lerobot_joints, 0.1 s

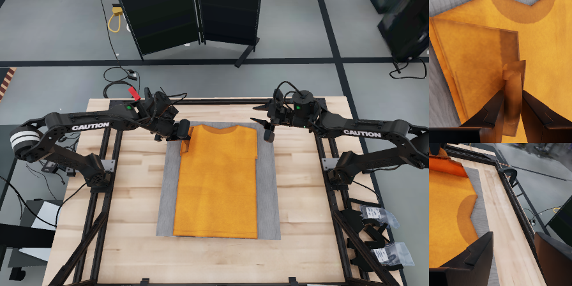R joints -36 72 31 17 -12 -26, 196 -132 186, 37 85 -38, 91 -24 33, 34. L joints 31 81 47 -18 23 -53, 123 121 137, -3 -69 -73, -23 -70 67, 12. Camera -258 13 926, 42 0 -91, -1 -100 -1
{"right_j1.pos": -36.4, "right_j2.pos": 71.6, "right_j3.pos": 31.3, "right_j4.pos": 17.4, "right_j5.pos": -11.8, "right_j6.pos": -26.1, "right_grip.pos": 42, "left_j1.pos": 31.4, "left_j2.pos": 80.8, "left_j3.pos": 47.2, "left_j4.pos": -18.4, "left_j5.pos": 22.6, "left_j6.pos": -53.0, "left_grip.pos": 15}

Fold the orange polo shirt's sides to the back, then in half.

{"right_j1.pos": -36.4, "right_j2.pos": 71.6, "right_j3.pos": 31.3, "right_j4.pos": 17.4, "right_j5.pos": -11.8, "right_j6.pos": -26.1, "right_grip.pos": 42, "left_j1.pos": 34.6, "left_j2.pos": 71.5, "left_j3.pos": 39.5, "left_j4.pos": -12.6, "left_j5.pos": 24.8, "left_j6.pos": -55.0, "left_grip.pos": 0}
